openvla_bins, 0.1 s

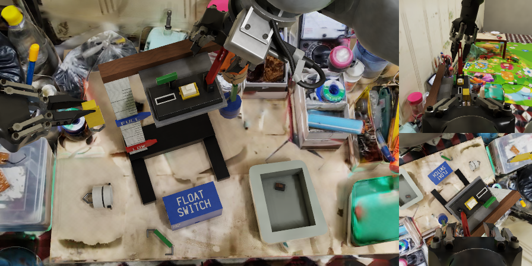R 19 -103 770, -26 20 95, -89 -42 -16, 51. L -154 -35 733, 86 -12 50, 32 88 -34, 12. Camera 1148, 0 -36 -93

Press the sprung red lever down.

124 128 127 127 128 132 135 128 128 128 128 128 128 0
